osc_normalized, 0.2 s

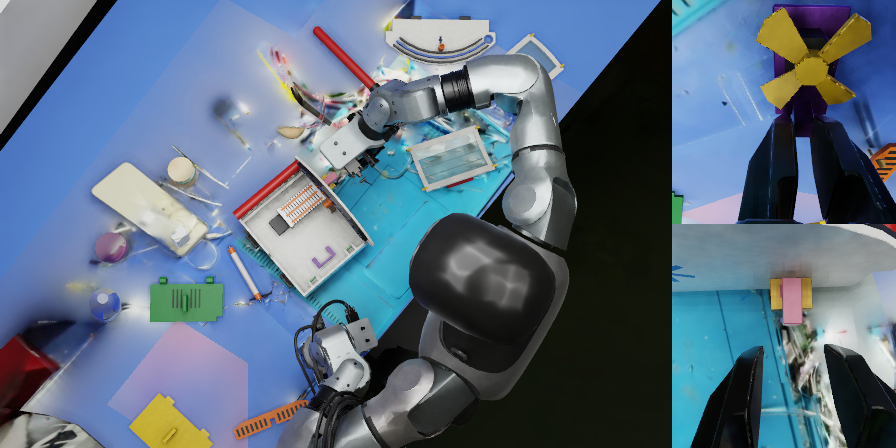R 286 -114 69, 15 47 -87, 95 -32 -1, 32. L 160 183 15, 13 19 -97, -81 58 0, 9. Camera 130 154 1206, 10 -15 -98, -84 -55 0

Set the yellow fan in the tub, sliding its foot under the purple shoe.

[0.000, 0.000, 0.000, 0.000, 0.000, 0.000, 0.21, 0.003, -0.001, 0.032, -0.002, -0.006, -0.009, 1.00]
